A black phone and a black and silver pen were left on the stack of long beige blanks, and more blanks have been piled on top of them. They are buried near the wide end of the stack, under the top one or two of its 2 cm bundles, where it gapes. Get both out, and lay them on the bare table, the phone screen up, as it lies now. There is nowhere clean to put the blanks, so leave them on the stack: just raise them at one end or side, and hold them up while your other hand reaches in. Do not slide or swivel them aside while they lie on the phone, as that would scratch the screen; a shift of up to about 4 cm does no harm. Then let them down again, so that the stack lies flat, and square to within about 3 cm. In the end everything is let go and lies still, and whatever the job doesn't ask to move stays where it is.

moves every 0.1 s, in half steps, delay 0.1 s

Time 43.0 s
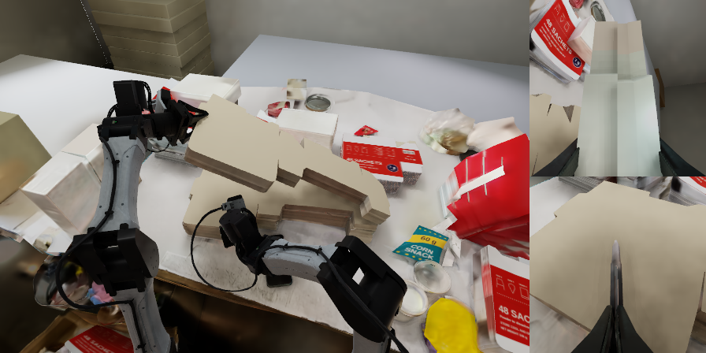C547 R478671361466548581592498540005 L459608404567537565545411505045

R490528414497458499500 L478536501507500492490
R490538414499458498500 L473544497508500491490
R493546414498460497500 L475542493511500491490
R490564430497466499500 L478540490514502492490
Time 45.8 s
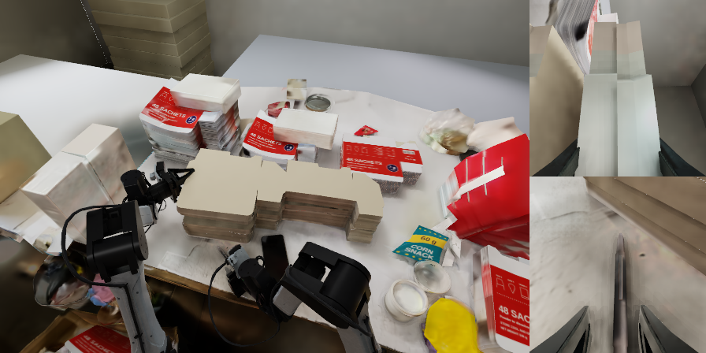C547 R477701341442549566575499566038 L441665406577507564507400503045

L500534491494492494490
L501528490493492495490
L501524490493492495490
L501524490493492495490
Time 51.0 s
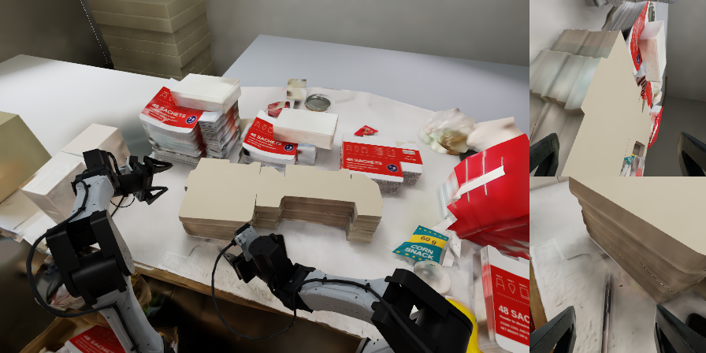C547 R484672341442548566575498567060 L426653393566545560534411529088

L506516487487500494500
L506518490490500494500
L503514494493500495500
L501512497
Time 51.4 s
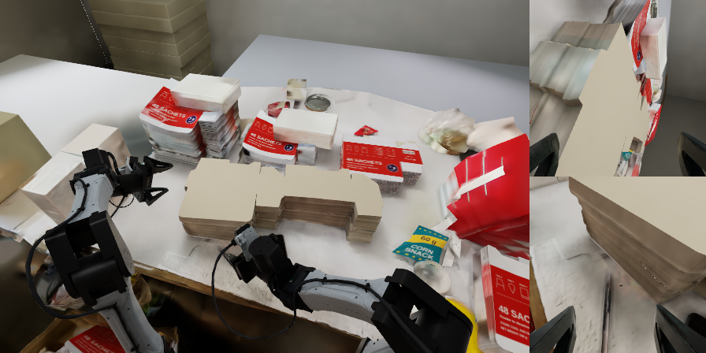C547 R484673341442549566575498567060 L427653391567546558533411533088

L500510500
L498510501
L498510501
L498508501
L498508501
L499508503
L501508502
L501508502
L501508502
L501508502
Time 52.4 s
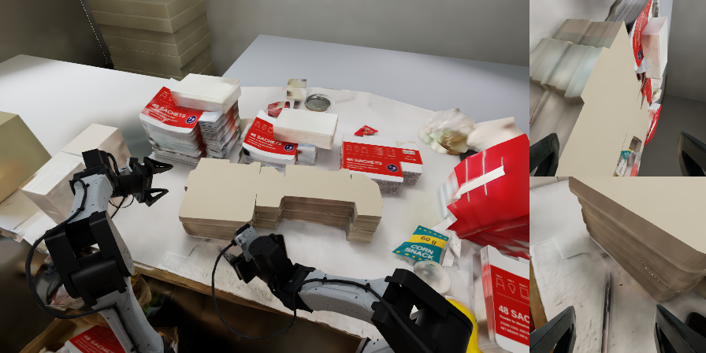C547 R484673341442549566575498567060 L426654391567547558532412534088

L501506502
hold
hold
hold
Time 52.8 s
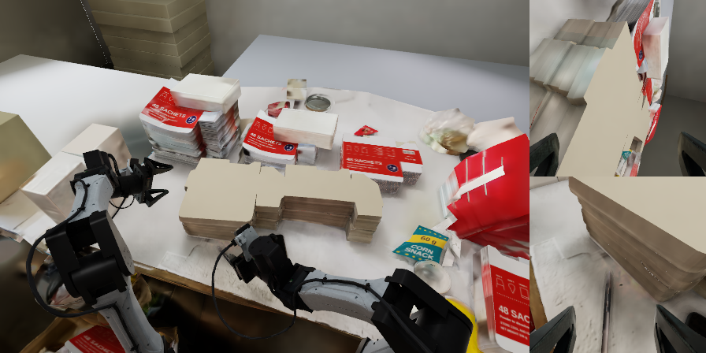C547 R484673341442549566575498567060 L426655391567547558532412534088

hold
hold
hold
hold
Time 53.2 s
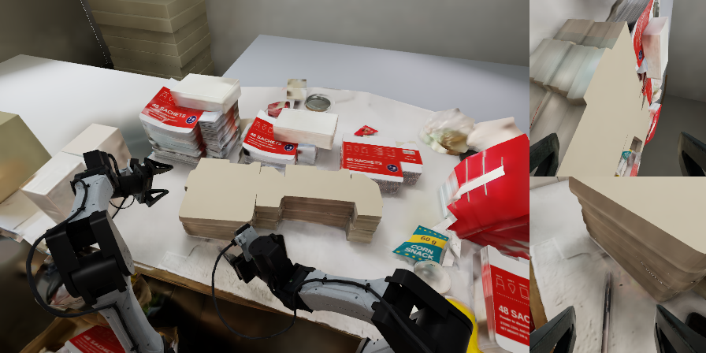C547 R484673341442549566575498567060 L426655391567546558532412534088

hold
hold
hold
hold
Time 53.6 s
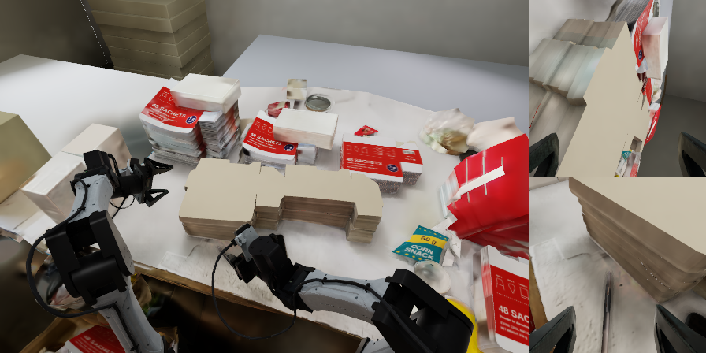C547 R484673341442549566575498567060 L426655391567546558532412534088

hold
hold
hold
hold
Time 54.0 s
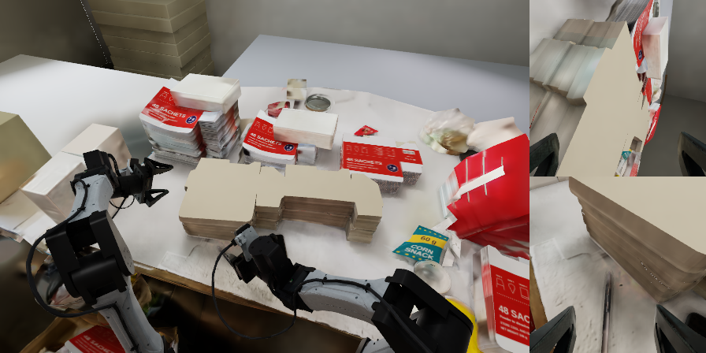C547 R484673341442549566575498567060 L426655391567546558532412534088

done
